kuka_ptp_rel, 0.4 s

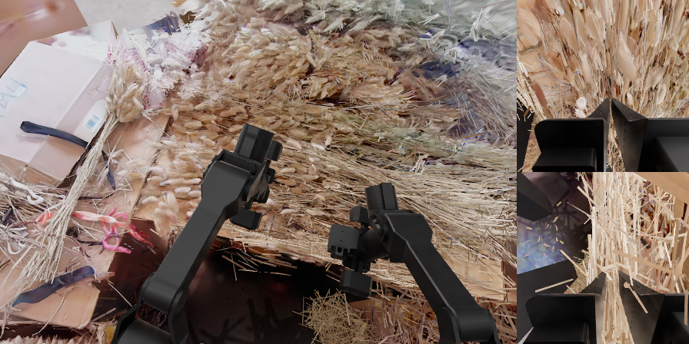R joints -5 99 61 -49 -14 -73, 305 -214 34, 7 23 -97, 93 -35 -2, 10. L joints -29 125 115 -51 6 -94, 462 -42 128, 36 -31 -88, 81 -36 46, 1. Camera 152 2 817, 44 -4 -90, -10 -100 0

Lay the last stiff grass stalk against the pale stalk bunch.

R: GRIP(4.7)
L: PTP_REL {A1 -8.02, A2 5.14, A3 4.41, A4 -13.65, A5 -8.69, A6 -13.68}
L: GRIP(0.0)
